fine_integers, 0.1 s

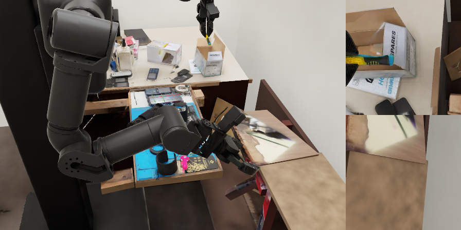R 470 -235 95, 79 11 -60, 14 -99 1, 108. L 485 507 220, 12 20 -97, -99 -5 -13, 13. Camera 102 -937 836, 12 79 -60, 99 -15 0
46952,-23522,9538,-27570,-2079,-13709,10800,48465,50727,21983,-21246,19891,805,1251

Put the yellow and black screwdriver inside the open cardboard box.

46952,-23522,9538,-27570,-2079,-13710,10800,50020,53719,21781,-21313,19437,954,0
